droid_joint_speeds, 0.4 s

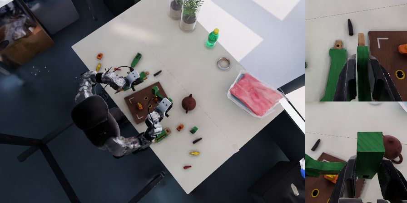R joints -37 -14 -13 -28 80 92 -59, 351 -103 153, 85 17 -49, 18 -98 -2, 26. L joints -29 50 -22 -31 -95 49 60, 316 117 96, 79 -13 -60, -17 -99 0, 14. Camera 107 -282 1257, 15 21 -97, 79 -61 -1

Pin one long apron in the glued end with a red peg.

[0.29, 0.38, 1.09, 0.21, -1.30, -1.21, -0.05, 1.00, 0.00, 0.00, 0.00, 0.00, 0.00, 0.00, 0.00, 1.00]
